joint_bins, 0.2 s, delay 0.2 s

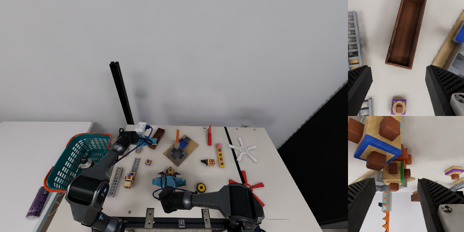R joints 78 106 -65 -54 59 -67, 233 40 68, 70 0 -72, 2 100 1, 58. L joints -12 93 -68 -12 39 3, 405 172 118, 48 -23 -85, -16 -97 16, 69. Camera -87 36 853, 70 -2 -71, 1 -100 3

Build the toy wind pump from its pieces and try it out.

128 128 128 128 128 128 159 127 133 126 129 127 136 181
